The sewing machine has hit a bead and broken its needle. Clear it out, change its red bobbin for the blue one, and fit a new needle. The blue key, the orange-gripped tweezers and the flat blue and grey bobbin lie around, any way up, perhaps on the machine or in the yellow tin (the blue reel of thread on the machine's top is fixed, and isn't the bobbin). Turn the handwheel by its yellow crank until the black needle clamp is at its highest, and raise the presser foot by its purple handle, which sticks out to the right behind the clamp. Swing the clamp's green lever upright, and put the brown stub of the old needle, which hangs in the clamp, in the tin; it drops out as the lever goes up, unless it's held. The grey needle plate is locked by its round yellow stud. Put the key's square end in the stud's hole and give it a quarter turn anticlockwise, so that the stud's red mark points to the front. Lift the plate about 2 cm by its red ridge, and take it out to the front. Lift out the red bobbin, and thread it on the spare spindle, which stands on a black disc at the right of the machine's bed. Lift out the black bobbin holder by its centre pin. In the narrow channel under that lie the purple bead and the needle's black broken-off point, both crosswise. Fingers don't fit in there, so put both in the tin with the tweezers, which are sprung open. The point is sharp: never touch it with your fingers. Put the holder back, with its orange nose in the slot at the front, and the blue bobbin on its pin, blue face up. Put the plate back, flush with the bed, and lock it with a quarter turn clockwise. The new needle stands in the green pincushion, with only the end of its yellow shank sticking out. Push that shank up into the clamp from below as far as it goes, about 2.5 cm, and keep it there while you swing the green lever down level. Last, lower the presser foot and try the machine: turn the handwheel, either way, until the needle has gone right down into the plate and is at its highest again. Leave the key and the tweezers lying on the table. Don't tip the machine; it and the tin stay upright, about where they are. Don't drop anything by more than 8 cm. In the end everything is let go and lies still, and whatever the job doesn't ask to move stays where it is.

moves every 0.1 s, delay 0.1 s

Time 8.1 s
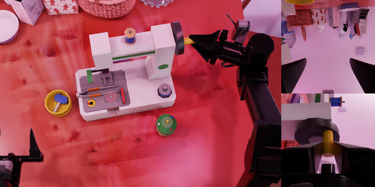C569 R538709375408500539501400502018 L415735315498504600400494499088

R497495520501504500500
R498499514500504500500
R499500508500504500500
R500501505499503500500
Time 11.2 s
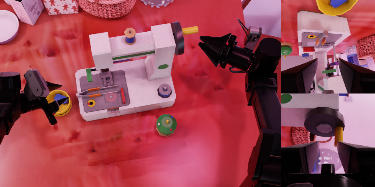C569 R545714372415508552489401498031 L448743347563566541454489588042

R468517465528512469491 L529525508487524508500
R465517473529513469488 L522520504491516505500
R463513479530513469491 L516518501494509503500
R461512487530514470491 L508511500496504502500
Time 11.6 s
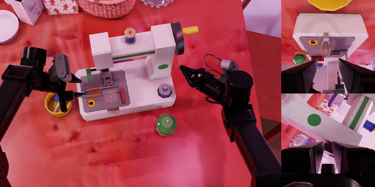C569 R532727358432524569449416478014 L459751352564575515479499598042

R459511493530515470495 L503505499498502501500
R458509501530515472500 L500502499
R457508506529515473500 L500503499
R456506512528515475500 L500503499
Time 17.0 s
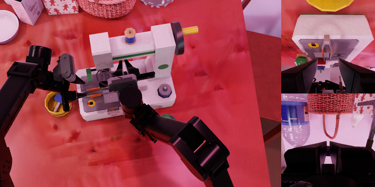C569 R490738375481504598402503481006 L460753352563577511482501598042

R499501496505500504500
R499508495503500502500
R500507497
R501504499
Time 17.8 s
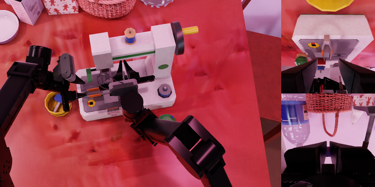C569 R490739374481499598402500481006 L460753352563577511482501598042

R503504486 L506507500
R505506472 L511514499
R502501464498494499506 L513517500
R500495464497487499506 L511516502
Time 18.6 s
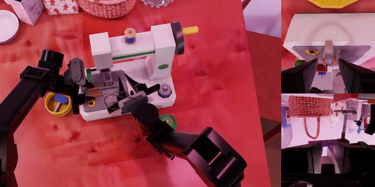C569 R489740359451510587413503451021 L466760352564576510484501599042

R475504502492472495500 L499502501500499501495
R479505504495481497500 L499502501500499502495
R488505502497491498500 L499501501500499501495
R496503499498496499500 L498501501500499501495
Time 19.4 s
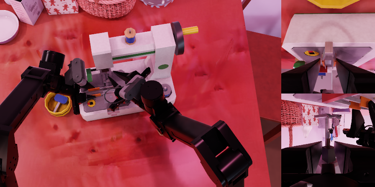C569 R481742361427521565433500425023 L467761352564576510483501599030

R499498500 L499501501500499501495
L499502501500499501495
L499501501500499501495
L499501501
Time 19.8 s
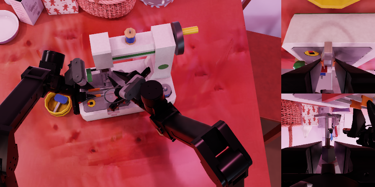C569 R481742361427521565434500425023 L467761352564576510483501599025

L499501501
L499501501501499501508
L499502501
L499495499
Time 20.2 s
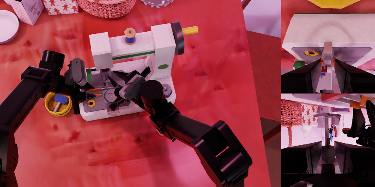C569 R481742361427521565434500425023 L467761353564576510483501599024

L499488497500500500500
L495487482
L491489469499499500500
L485493458499497501500
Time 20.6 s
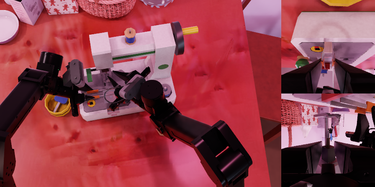C569 R481742361427521565434500425023 L465758348564576510482501598024

L480496455500495501500
L477499454501494502500
L477502454501493502500
L488508455502491501500
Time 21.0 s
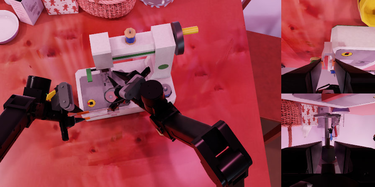C569 R481742361427521565434500425023 L458757329562577513477502597024

L499513457502489501500
L521518477502488500500
L536521496502487498500
L534523509503488497500
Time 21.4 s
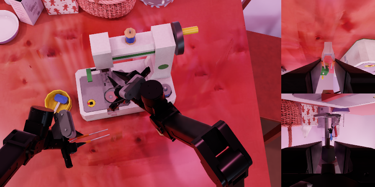C569 R481742361427521565434500425023 L462763313560578519467502594024

L525522513503490497500
L513517512503494498500
L506512508503496499500
L501509506503498500500
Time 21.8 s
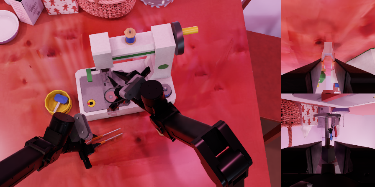C569 R481741361427521565434500425023 L470772315559577524459503591024

L500509504
L500505504
L500501504
L500498503
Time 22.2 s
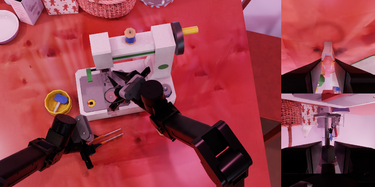C569 R481741361427521565434500425023 L471776316559577525459502591024

L499498503
L499499503
L499499502
L499498502
L499498503
L499499503
L499499503
L499498503
L499498503
L499498503
L500499501
L500500500
L500500500502499500518
L499499501501499500518
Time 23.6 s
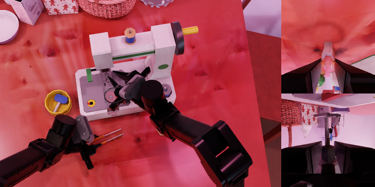C569 R481741361427521565434500425023 L471776316559576525459502591028

L499499502501499500510
L499498503
L499498503
L500498502
L494489499
L489480497
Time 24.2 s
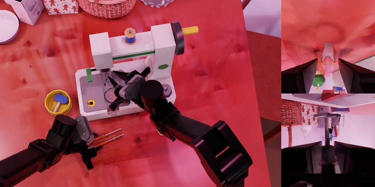C569 R481741361427521565434500425023 L470775315559576526458502591041

L489474506504496495489
L491473515506494491489
L494471531510490484482
L497468543512488478488
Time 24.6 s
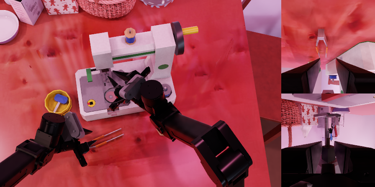C569 R481741361427521565434500425023 L466766319563570533453500588028

L496465548515488476484
L494462548517489475489
L490460545518491475492
L487458543520493474500
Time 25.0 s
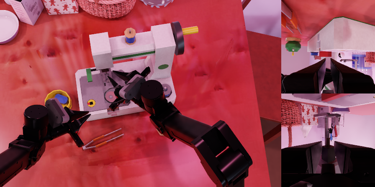C569 R481741361427521565434500425023 L463756336573543553440502580008

L489460536520495477500
L491462528520496479500
L499471521515498485500
L505479517511499490500
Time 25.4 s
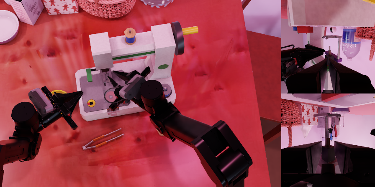C569 R481741361427521565434500425023 L459745349576510564436501577004

L505488509506499495500
L501494503502499498500
L498496502
L498497501
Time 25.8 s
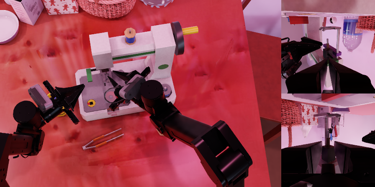C569 R481741361427521565434500425023 L461741352577501563437500577004

L498498501
L498498501
L498498501
L498498501
L498498501
L498498501
L498498501
L498499501
L498499501
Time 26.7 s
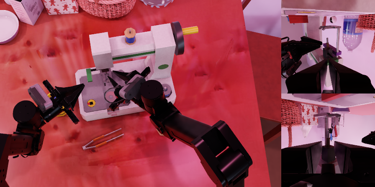C569 R481741361427521565434500425023 L461741352577501563437500577004

L498499501
R495502505 L498499501
R489503510 L498499501
R489506510 L498499501
R491507507 L498500501
R493506506 L498500501
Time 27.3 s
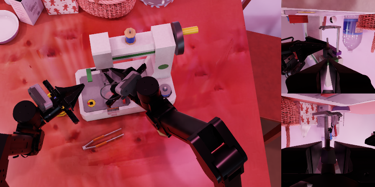C569 R478741364426520564434500425023 L461741352577501564436500577004

R493506506 L498499501
R496506504 L498499501
R499505501
R500504500499501499495
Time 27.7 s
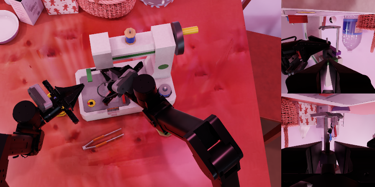C569 R475742366426520564435500424023 L461741352577501564436500577004

R500504500499501499495
R500503501499501499493
R500503501500501500493
R500502501500501500493
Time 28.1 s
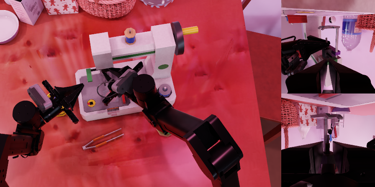C569 R475742366426521564434500424016 L460741352577501564436500577004

R500502500500500500494
R500503500499500500495
R500503500500501500495
R500503500499500500495
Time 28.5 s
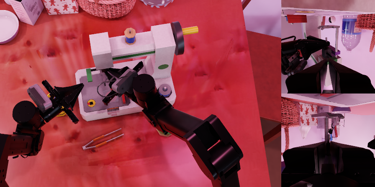C569 R476742366427521565434501425008 L460741352576501565435500576004

R500503500499500500495
R499503500499500500495
R499503500499500500506
R500503500
R500503499
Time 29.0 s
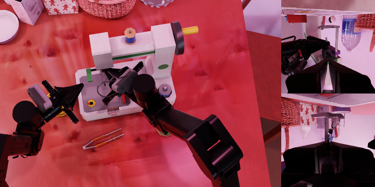C569 R476742366427521565434501425008 L460741352576501565435500576004

R500503500
R499503500
R500503500
R500503500
R500504500
R499503500
R499503499
R500503500
R500503500
R499503499
R500501500 L509500507
R500499500 L517500513
L519500512
L515499509
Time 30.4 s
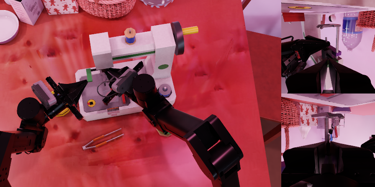C569 R476742366427521565434500425008 L464740355576500564436499576004

L508495503
L504492498
L502489497
L502486497
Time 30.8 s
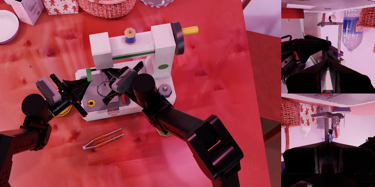C569 R476742366427521564434500425008 L467738356576501565435501576004

L502484500
L502480502503501499500
L501478506504501499500
L501477509504501499500
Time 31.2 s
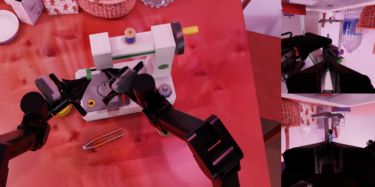C569 R476742366427521564434500425008 L467735356576504565435503576004

L500480511504500499500
L497484514503499500500
L495489516
L494493516
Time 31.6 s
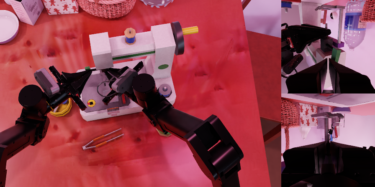C569 R476742366427521564434500425008 L468729359578501563437501578004

L495498511
L493499510501495500500
R500505500 L491500501501494500500
R500510500 L488500492501494500500
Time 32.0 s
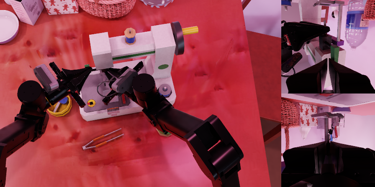C569 R476742366427521564434500425008 L468728360579501561439501579003

R500514500 L490499487500496500500
R500518500 L495499484
R500519500 L498500490
R500516499 L500500497
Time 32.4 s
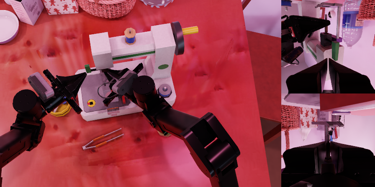C569 R475746366426521564434500425008 L464728355576501565435501576003

R500511499
R501506499
R500503500
R500503500
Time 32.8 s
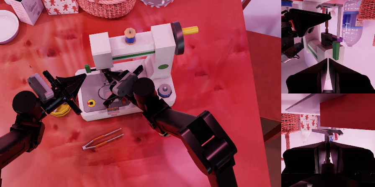C569 R475749366426521564434500425008 L464728355576501565435501576003

R500503500
R500503500
R500503500
R500503500
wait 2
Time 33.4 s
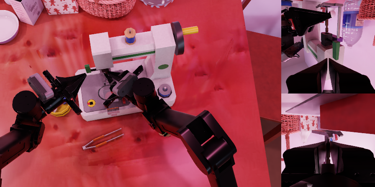C569 R475749366426521564434500425008 L464728355576501565435501576003

hold
R502501491500500499490 L491503493494499505505
R504501482 L483507486489498509505
R504498478 L477516487479496516507
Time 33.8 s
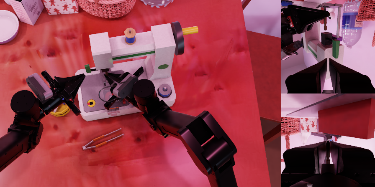C569 R476751364427523564434500425008 L462727353575505566434501575005

R504494479 L477526490471495521505
R506493474501501498493 L477530493468493524506
R508493469501501496493 L476533493467493524500
R509493461500500490493 L476533493467493524506
